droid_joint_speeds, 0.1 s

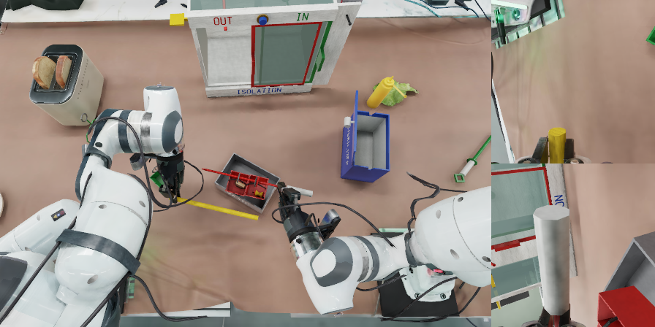R joints 30 4 66 -148 -91 109 -107, 167 -58 202, 89 28 -38, -42 13 -90, 6. L joints 40 -46 -80 -145 -53 84 -80, 152 260 157, -58 5 -81, 80 -18 -58, 13. Camera -50 34 1037, 33 1 -94, -1 -100 -1

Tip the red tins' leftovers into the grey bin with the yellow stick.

[0.00, 0.00, 0.00, 0.00, 0.00, 0.00, 0.00, 1.00, -0.01, -0.02, 0.00, -0.01, 0.02, 0.00, -0.01, 1.00]
